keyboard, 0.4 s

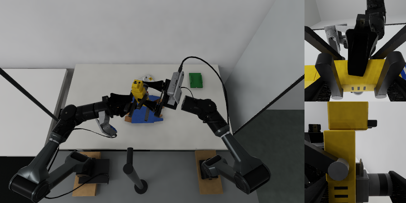R -26 565 346, -95 -5 30, 31 -14 94, 65. L -76 577 311, 97 -16 15, 15 98 9, 68. Camera 1014, 0 88 48, 100 0 0

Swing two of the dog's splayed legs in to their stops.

R> r1 s2 z26 L> k1 x27
